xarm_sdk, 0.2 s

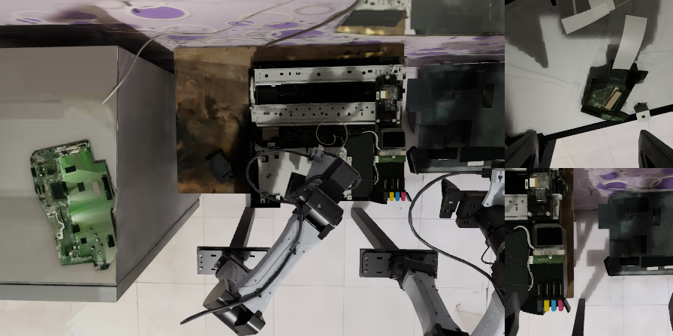R 273 -273 323, 47 0 -88, 0 -100 -1, 98. L 234 26 146, -1 1 -100, -28 -96 -1, 67. Camera 399 96 1118, -12 7 -99, -1 -100 -7
right.set_servo_cartesian([272.8, -272.6, 323.3, -179.5, -28.1, -0.4])
right.set_gripper_position(850)
left.set_servo_cartesian([234.1, 26.4, 146.3, -179.7, 0.6, -16.1])
left.set_gripper_position(579)

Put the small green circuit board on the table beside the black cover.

left.set_servo_cartesian([230.9, 4.8, 150.1, -180.0, 0.0, -23.5])
left.set_gripper_position(570)
